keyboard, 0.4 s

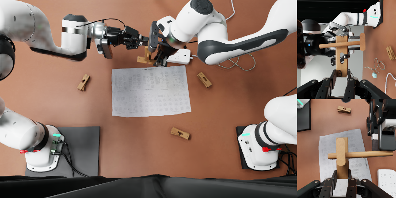R 45 831 464, -36 93 -3, 8 7 99, 27. L -4 788 540, 99 0 -17, -1 100 -3, 27. Camera 1102, 1 94 33, 100 -1 0

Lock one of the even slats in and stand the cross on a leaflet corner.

R> a2 r5 s1 l1 x27 L> x26
